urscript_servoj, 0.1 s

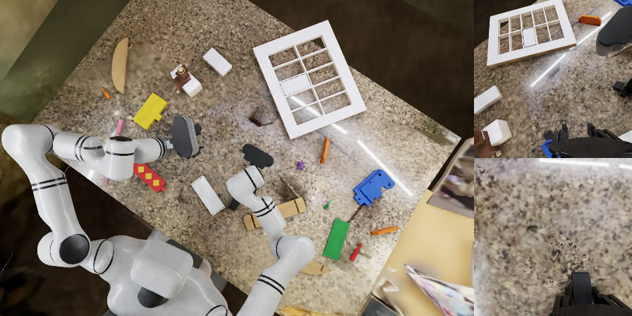R joints 71 102 -113 -72 -119 -103 242, 338 -69 14, -1 -1 -100, -2 -100 1, 35. L joints -65 -55 114 112 94 81 -201, 380 124 177, 40 -22 -89, -74 -65 -17, 37. Camera 292 -54 1163, 10 5 -99, 48 -88 1
servoj([1.2406, 1.7874, -1.9778, -1.2612, -2.0748, -1.8061, 4.2262]) # right
rq_move(111) # right
servoj([-1.1306, -0.9638, 1.9835, 1.9599, 1.6373, 1.4208, -3.5123]) # left
rq_move(103) # left

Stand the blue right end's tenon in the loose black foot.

servoj([1.2577, 1.7734, -1.9605, -1.2693, -2.0578, -1.8328, 4.2337]) # right
rq_move(87) # right
rq_move(99) # left
